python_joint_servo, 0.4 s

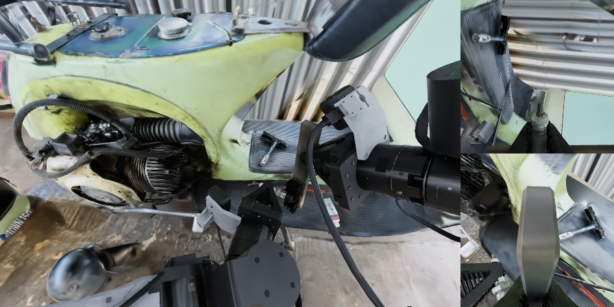R joints 40 63 75 -50 2 0, 251 -108 311, 62 47 -62, 61 -79 2, 11. L joints -75 89 50 20 -53 -106, 238 -53 220, 92 -35 -20, 19 -6 98, 11. Camera 70 16 553, 61 1 -79, 1 -100 0
right.servo_j([0.693, 1.103, 1.305, -0.868, 0.037, -0.003])
right.gripper.move(0.011)
left.servo_j([-1.303, 1.557, 0.877, 0.352, -0.927, -1.848])
left.gripper.move(0.011)

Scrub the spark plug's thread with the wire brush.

right.servo_j([0.696, 1.105, 1.270, -0.872, 0.034, 0.025])
right.gripper.move(0.000)
left.gripper.move(0.000)
